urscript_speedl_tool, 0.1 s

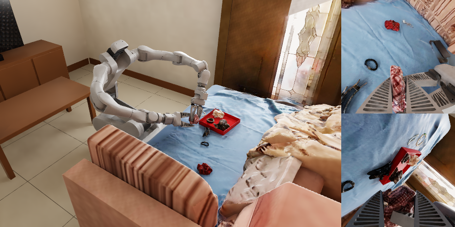R 158 1106 1526, 87 33 36, -6 -66 75, 72. L 172 1086 1506, -21 78 -59, -91 -37 -16, 31. Camera 1257, 0 56 83, 100 0 0

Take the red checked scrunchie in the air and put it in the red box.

speedl(in_tool([0.000, 0.000, 0.000, 0.00, 0.00, 0.00]), a=5) # right
rq_move(105) # right
speedl(in_tool([0.000, 0.000, 0.000, 0.00, 0.00, 0.00]), a=5) # left
rq_move(255) # left
